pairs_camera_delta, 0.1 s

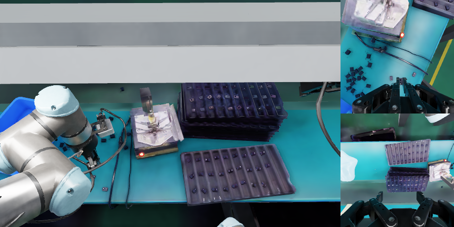R 318 -44 446, 1 15 99, -100 -1 1, 88. L -243 154 701, 0 59 80, 41 74 -54, 12. Camera 758, 0 -59 -81

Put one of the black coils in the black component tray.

L: position x=+120 y=+14 z=-22 rotation rx=+0.3 ry=+3.6 rz=+4.2 grip=-12
